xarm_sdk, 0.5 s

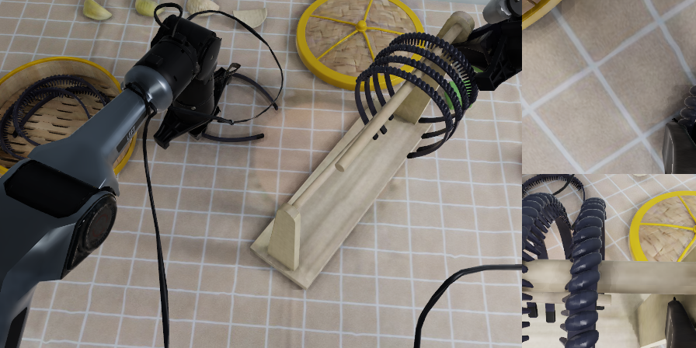R 544 -187 194, 42 67 -62, 86 -52 2, 11. L 503 160 12, 14 7 -99, 85 -53 8, 5. Camera 6 0 753, 50 6 -86, 12 -99 0
right.set_servo_cartesian([543.6, -187.4, 194.2, 178.0, -51.6, 60.5])
right.set_gripper_position(96)
left.set_servo_cartesian([503.4, 159.8, 11.9, 175.3, -7.5, 58.7])
left.set_gripper_position(42)

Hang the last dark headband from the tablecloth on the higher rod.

right.set_servo_cartesian([543.4, -187.5, 194.2, 177.9, -51.7, 60.6])
right.set_gripper_position(54)
left.set_servo_cartesian([496.4, 161.1, 63.5, 172.3, -8.1, 59.0])
left.set_gripper_position(0)
